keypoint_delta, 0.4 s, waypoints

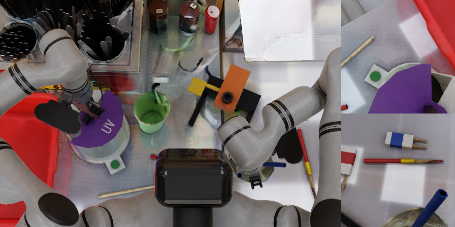R 200 1059 217, 25 97 2, 15 -1 -99, 6. L -196 1042 361, 0 100 0, -86 0 51, 12. Camera 1220, 0 95 33, 100 0 0

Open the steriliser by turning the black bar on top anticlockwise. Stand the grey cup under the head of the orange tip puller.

R463503537502500483492501494 L501501499508500481492500520
